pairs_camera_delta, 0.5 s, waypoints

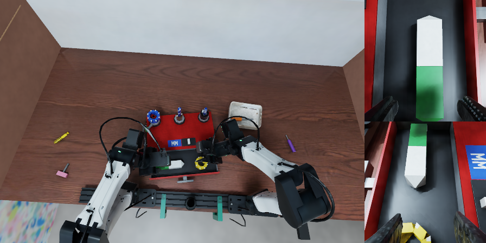R 68 143 851, -81 30 51, -11 -92 38, 44. L -96 173 839, 50 27 82, 10 92 -37, 47. Camera 931, 1 -38 -92

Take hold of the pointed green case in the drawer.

R: position x=-28 y=-6 z=-21 rotation rx=+0.2 ry=-0.3 rz=+0.3 grip=-1 | L: position x=+1 y=+13 z=+18 rotation rx=-1.3 ry=+0.5 rz=-0.2 grip=+1
